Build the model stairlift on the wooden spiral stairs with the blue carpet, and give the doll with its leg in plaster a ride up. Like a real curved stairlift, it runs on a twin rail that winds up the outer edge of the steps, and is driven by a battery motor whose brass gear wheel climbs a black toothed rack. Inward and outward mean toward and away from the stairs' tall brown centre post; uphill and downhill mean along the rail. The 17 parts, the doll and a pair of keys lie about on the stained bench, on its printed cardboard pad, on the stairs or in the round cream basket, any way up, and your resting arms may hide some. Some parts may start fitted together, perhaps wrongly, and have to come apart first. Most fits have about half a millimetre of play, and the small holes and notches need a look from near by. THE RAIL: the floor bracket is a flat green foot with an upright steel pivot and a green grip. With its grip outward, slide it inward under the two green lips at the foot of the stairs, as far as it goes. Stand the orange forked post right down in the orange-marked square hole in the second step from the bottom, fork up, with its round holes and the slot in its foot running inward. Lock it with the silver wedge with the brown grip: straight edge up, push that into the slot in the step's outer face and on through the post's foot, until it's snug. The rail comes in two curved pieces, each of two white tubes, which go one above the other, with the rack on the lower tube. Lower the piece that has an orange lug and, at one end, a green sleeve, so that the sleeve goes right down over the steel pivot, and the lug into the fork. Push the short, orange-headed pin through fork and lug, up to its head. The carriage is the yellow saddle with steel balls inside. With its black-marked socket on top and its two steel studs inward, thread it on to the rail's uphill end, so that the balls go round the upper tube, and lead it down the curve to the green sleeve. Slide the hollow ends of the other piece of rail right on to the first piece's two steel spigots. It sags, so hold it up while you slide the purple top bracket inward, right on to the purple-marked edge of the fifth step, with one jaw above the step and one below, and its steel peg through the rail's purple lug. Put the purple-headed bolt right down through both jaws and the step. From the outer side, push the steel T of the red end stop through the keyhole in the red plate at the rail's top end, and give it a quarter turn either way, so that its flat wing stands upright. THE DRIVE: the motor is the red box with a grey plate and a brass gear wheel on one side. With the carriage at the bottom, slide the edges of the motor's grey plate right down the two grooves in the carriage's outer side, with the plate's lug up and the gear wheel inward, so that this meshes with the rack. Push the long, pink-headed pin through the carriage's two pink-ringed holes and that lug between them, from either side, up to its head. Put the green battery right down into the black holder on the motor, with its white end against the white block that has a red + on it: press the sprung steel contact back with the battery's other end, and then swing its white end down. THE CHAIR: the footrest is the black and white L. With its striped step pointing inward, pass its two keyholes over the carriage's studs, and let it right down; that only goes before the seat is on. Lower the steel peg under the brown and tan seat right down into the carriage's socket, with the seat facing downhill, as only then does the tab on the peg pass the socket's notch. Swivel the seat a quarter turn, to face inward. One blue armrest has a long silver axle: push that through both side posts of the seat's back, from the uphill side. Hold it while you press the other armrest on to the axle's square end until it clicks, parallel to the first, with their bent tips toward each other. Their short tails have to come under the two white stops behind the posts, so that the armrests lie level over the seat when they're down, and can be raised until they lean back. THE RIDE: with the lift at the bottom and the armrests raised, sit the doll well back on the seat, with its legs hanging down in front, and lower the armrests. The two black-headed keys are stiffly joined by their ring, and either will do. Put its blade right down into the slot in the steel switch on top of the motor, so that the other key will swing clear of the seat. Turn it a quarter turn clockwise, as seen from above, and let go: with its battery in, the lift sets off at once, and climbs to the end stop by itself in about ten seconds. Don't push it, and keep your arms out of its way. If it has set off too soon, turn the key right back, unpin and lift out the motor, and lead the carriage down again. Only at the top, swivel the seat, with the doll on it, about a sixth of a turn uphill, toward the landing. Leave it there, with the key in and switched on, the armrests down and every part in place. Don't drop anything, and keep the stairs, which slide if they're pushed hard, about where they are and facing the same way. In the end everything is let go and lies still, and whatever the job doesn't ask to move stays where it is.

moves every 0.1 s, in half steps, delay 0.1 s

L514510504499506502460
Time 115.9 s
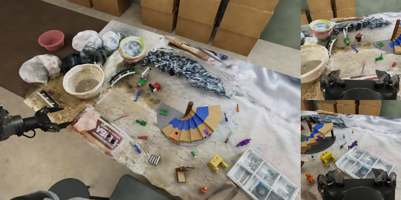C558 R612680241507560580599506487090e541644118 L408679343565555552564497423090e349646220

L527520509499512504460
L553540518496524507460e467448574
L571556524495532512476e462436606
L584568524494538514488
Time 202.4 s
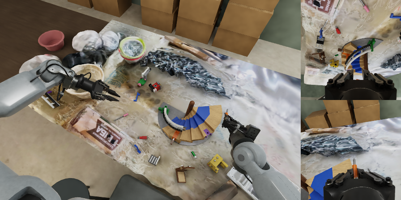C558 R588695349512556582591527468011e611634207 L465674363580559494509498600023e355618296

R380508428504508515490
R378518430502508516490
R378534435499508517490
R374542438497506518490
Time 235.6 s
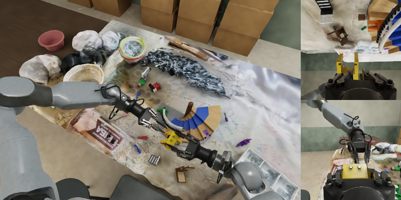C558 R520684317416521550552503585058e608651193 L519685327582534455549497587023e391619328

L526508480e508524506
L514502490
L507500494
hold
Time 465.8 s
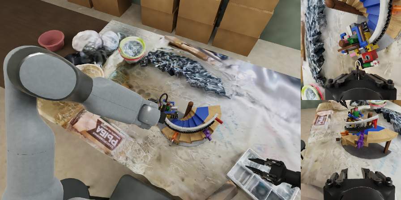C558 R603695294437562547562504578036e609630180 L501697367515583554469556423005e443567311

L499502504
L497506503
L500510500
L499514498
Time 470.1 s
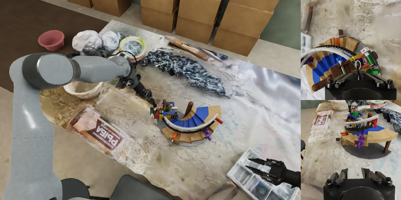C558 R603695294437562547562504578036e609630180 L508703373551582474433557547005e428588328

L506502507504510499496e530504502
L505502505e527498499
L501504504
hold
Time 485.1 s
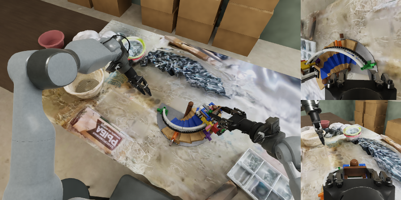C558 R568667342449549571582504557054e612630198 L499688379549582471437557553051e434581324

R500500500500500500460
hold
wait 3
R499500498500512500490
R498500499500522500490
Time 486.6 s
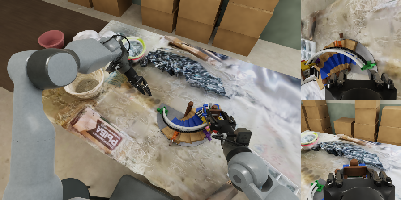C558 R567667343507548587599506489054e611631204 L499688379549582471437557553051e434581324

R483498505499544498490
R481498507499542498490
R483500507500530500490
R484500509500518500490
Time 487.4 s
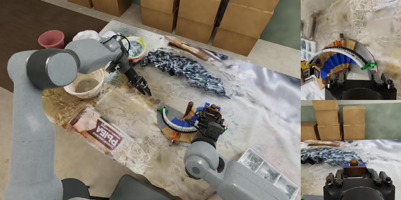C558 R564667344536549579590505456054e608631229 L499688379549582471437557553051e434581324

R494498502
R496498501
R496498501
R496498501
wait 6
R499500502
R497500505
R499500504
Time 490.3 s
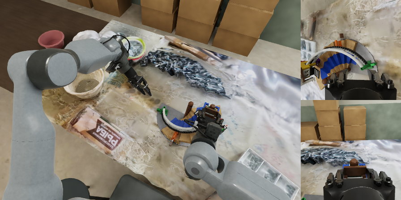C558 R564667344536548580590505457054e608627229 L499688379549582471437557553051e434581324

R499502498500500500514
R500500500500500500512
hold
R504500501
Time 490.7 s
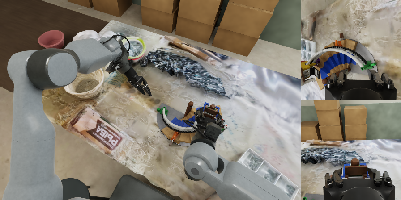C558 R563667343535549580590505457066e608627229 L499688379549582471437557553051e434581324

R506500500
R506500500
R504500501
R504498501
R504498501
R504500501
R504500501
R504498501
R504498501
R504500501
R504500501
R504498501
R504498501
R504500501
R504500501
R504498501
R504498501
R496488485 L502512501498496494460
R489478468 L503526503497494490460
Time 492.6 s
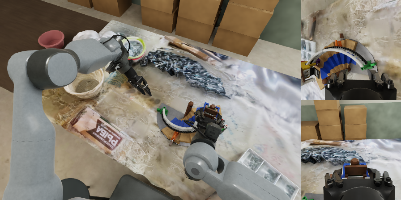C558 R563667342536549579590505457066e608626228 L499688380551581472437557553041e433583325

R484468457502498499500 L503556503493488481460
R485466454502496501500e507466467 L508572506490484474478e490562532
R502476462506486500500e517474420 L504590505487478470492e486578537
R521482471510478499500 L502596508487476470500
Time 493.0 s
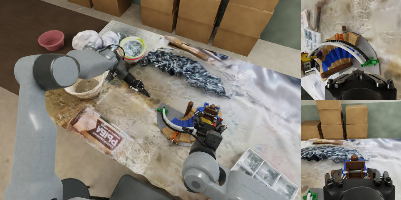C558 R559662335531549582592506461066e609624222 L501698382565571474443569545000e430591329

R548498455509470504500 L502596508487474468500
R558500442510460506500 L508594508487474468500
R581514425507462509500 L510590506487472470500
R587522417503462512500 L508588506490472472500
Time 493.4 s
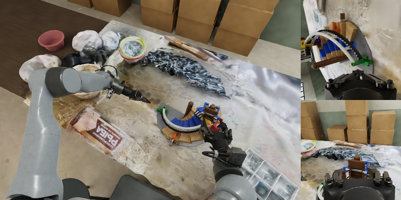C558 R561661326499542591599511496066e609627184 L502718384585550485455585526000e424613335

R594538421497462513500e429520329 L507574502492476477500
R599550424495462512500e443512385 L505562503493480481500
R607570430488464510500e467504441 L517536501496488487500
R607584437485464506500 L524524495498492492500
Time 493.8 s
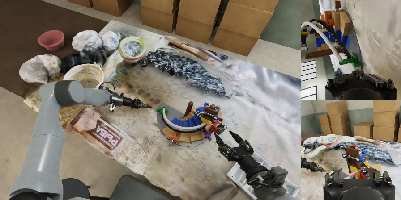C558 R572666314472542587596518522066e601630160 L503730385592538494463592517000e422627337

R604586448482468503500 L531506493e502512499
R591584455482468501500 L530504489
R582578458481468499500 L516500491
R582578458478470496500 L507502494
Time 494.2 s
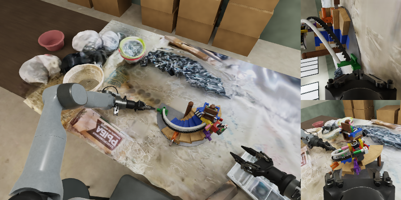C558 R591683301447551568585525547066e603629165 L508731384593536496465592516000e423631337

R569566464478472496500
R558556471481476497500
R541538482487484497500
R530528489491490498500
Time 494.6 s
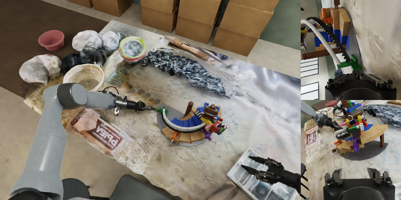C558 R602693295438560550576530558066e608629176 L508732383593536496465592516000e423631337

R515514496496496499500
R508510500
R502504499
R502504499
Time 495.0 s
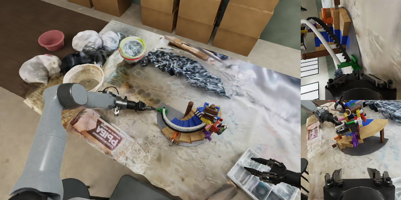C558 R603695294437561548575531559066e609629180 L508732383593536496465593515000e423631337

R504504499
R504504499
R504504499
R504504499
R504504499
R504504499
R502504499
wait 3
L502498501
L506498500
L508498500
L510498497
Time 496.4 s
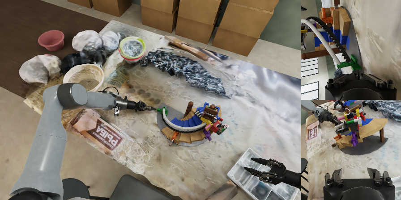C558 R603695294437561548575531559066e609629180 L509732383593536497465593515000e423631337

L508498500
L506498500
L504498501
hold
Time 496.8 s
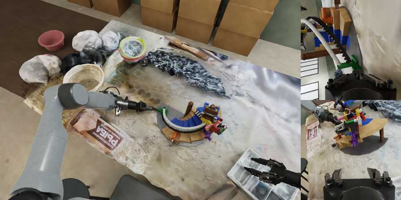C558 R603695294437561548575531559066e609629180 L510732383593536497465592515000e424631337

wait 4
R493498510506500500480
R487494520513502501480
R472488539524502504485
R461484555533504505500
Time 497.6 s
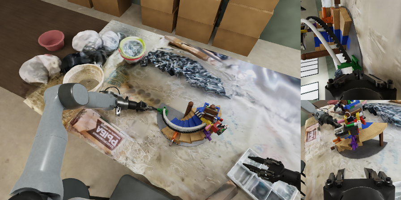C558 R602694298437557553575526560049e609629179 L510732383593536497465592515000e424631337

R451486562537506506500
R447486563541506505500
R446486559537506506500
R447488556533506507500
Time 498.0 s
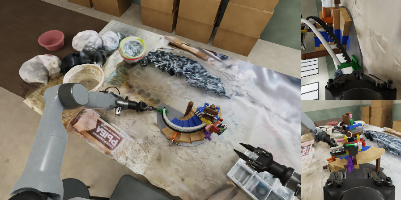C558 R593690311439537570578510562046e609630179 L510732383593536497465592515000e424631337

R450494552524504506500
R454504544516502504500
R460508542507500502500
R461514540
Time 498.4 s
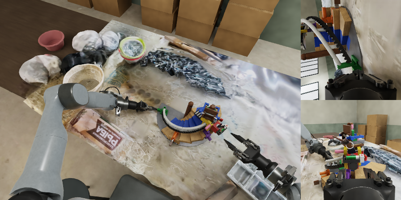C558 R584690322441523577580503560046e610632184 L510732383593536497465592515000e424631337

R470510533
R476508525
R489504513
R497502505
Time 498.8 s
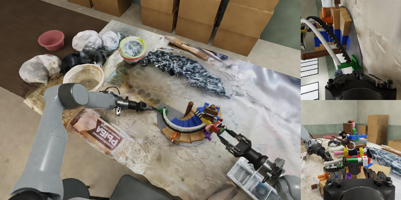C558 R579691328440523577579503561046e611633189 L510732383593536497465592515000e424631337

hold
hold
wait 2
R500500500500500500460
R500500500500500500460
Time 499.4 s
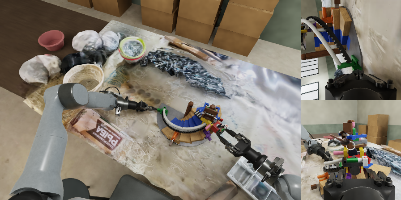C558 R580691328440523577579503561041e611634189 L510732383593536497465592515000e424631337

R500500500500500500465
R500500500500500500475
R500500500500500500475
R500500500500500500475
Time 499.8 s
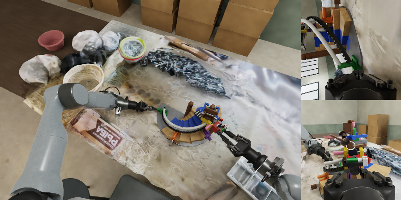C558 R580691328440523577579503561026e611634189 L510732383593536497465593515000e424631337

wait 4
R499500496
R500500494500502500490
R500500492
R500500492500504500490
R500500494
R499500496
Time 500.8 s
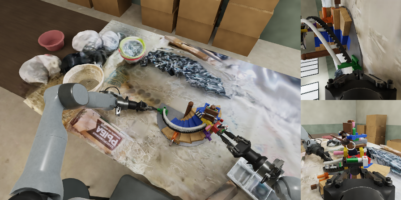C558 R580691327442523578581503559026e610633188 L510732383593536497465593515000e424631337

hold
hold
R499500498500500500517
R499500498500500500517
R499500498500500500515
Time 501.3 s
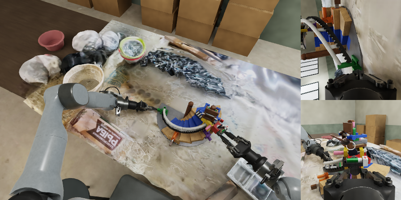C558 R579691326442523578581503559032e610633187 L510732383593536497465593515000e424631337

R500500500500500500505
hold
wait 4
R512494484 L483500505
R524490468 L465500510
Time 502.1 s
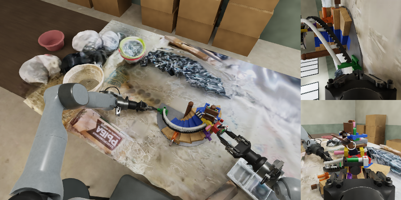C558 R579691325442523578580503560042e610633185 L510731383594535496466593516000e423631337

R542488451499498496500 L457500508
R548486443496496495500 L455502502497496503500
R558498440488492487500 L477494477492490502500
R559506438482486480500 L496490455488484501500
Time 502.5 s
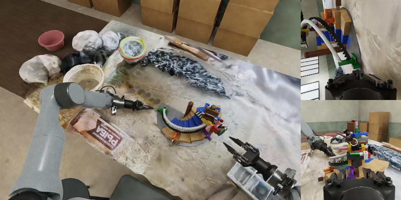C558 R587692313439530573577503564042e609631180 L504730384593536499465593513000e419627336

R565506436478482475500 L513482420479478500500
R568508431476478474500 L517478399473472499500
R562504441479482477500 L521480384470470498500
R555504453481484478500 L524484381471468500500e451476487
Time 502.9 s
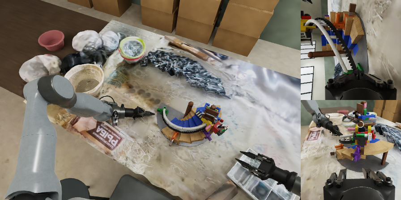C558 R597695300436551558568504573042e608630178 L507726370593536510464593496000e413619335

R535500469487488485500 L524494381469468500500e457496489
R525496485493494491500 L529494382468468499500
R510496493 L531508381469470502500
R506494500 L530516379468472505500
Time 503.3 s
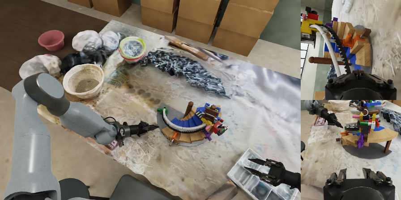C558 R603696293437561548563505578042e609629180 L512725347588540527469589467000e408620334

R503494503 L532520385470474504500
R503496503 L532520393471474506500e521566507
R501496502 L525520412474480505500e526558505
R501496502 L524514429480484504500
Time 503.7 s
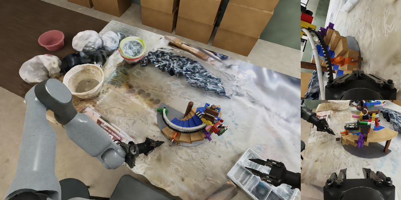C558 R604696293437561548563505578042e609629180 L518729328580549534474580445000e412628335

R501496502 L517514466488490503500
R501496502 L519508486492496502500
R501496502 L513506515497496503500e537478506
R501496502 L513504523e541468507
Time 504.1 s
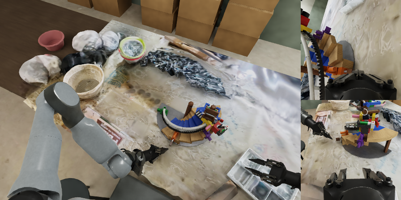C558 R603696293437561548563504578042e609629180 L523731324578553534476575439000e417632336

R501496502 L504502522
L495508512
L492508502
L492508500
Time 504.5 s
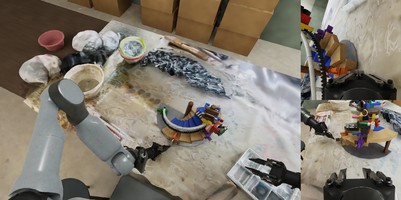C558 R603696294437561548563504578042e609629180 L524730327578552535476576440000e421629337

L492508500
L492508500
L492508500
L492508500
L494506500
L496504501
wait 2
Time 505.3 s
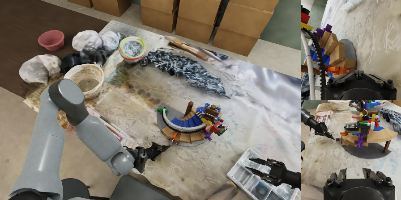C558 R604696294437561548563504578042e609629180 L523731327577553535475576440000e421629337

hold
L499502504
L502502506
L503500510
L505498509e521482502
L505494509e523478502
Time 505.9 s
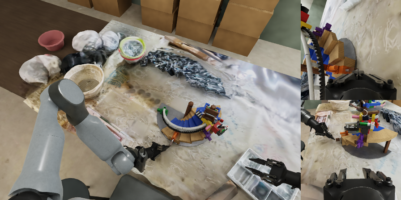C558 R604696294437561548563504578042e609629180 L523731327577553535475575439000e421628337

L506492507
L504494507
L505496505
L505496503
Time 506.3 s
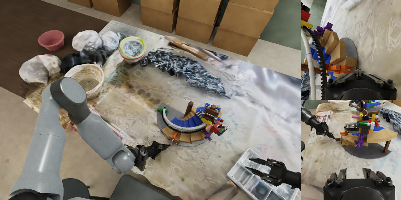C558 R604696294437561548563504578042e609629180 L524731328577553535475576439000e424626337

L503496503e513490501
L503496503e513490501
L503496503
L503496503
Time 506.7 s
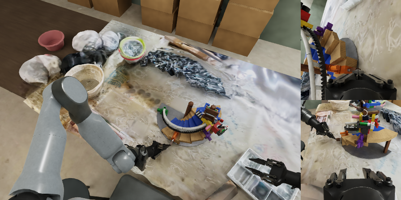C558 R604696294437561548563504578042e609629180 L524731329577553535475575439000e425625337

L503496503
L502498501
hold
hold
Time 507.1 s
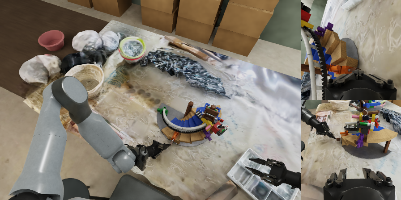C558 R604696294437561548563504578042e609629180 L524730329577553535475576440000e425625337

hold
L491500484
L481502470
L476502459498500499500
L479498462499498496500
L491482484501494487500e502514499
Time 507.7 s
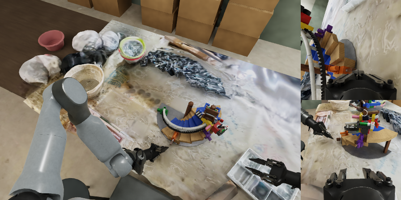C558 R604696294437561548563504578042e609629180 L522730325578551536477577440000e425627337

L502470499503492481500e502514499
L510464514506490476500
L514464521504488472500
L519476530502490479500
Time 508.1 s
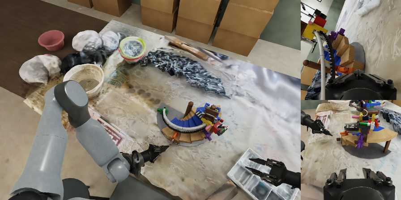C558 R604696294437561548563504578042e609629180 L522723326582538543493581442000e424631337

L520488534503494487500
L520494534502496493500
L518498528
L511500516
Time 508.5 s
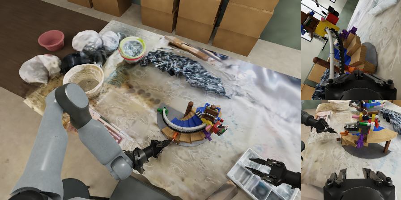C558 R604696294437561548563504578042e609629180 L526721332583530547503582443000e424634337

L504498507
hold
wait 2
L504498501
L505498505
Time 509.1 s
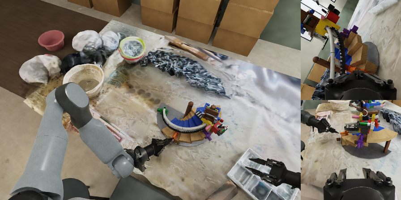C558 R604696294437561548563504578042e609629180 L527721334583530547503582443000e424633337

L505498505
L504498505
L504498505
L504498505
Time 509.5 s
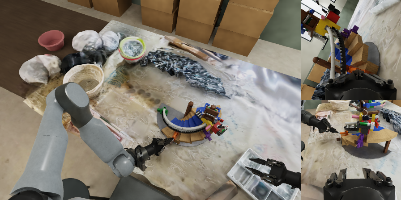C558 R604696294437561548563504578042e609629180 L528721334583530547503582443000e424633337

hold
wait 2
L488494493
L473490485
L449482475
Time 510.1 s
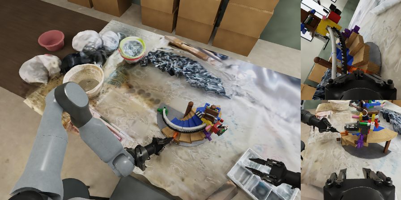C558 R604696294437561548563504578042e609629180 L527720334583530547503582443000e423632337

L434476471
L428472475
L429470478
L448476486e432480486
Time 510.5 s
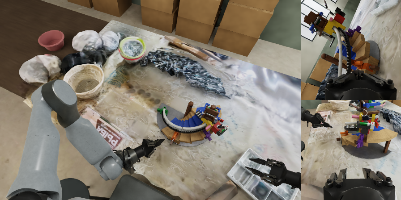C558 R604696294437561548563504578042e609629180 L514714331583530547503582443000e413628336

L464484489e442492485
L481494493
L494498493
L499500496
